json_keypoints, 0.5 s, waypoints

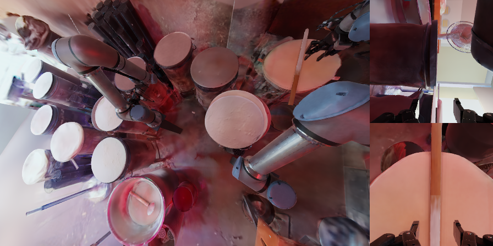R 765 -357 925, 0 0 -100, -18 98 0, 53. L -31 704 825, -99 8 -8, -8 -2 100, 53. Camera 46 -82 1595, 6 30 -95, 48 -84 -24
{"right": {"points": [764.6, -357.2, 1044.8, 771.6, -392.9, 924.8, 758.7, -321.2, 924.8]}, "left": {"points": [88.0, 694.2, 835.1, -34.2, 703.2, 861.7, -28.3, 704.5, 789.1]}}

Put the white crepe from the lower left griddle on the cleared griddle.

{"right": {"points": [764.5, -357.1, 1044.9, 771.6, -392.6, 924.9, 758.7, -321.4, 924.9]}, "left": {"points": [51.0, 719.7, 819.4, -67.8, 736.8, 855.7, -67.7, 737.6, 783.2]}}
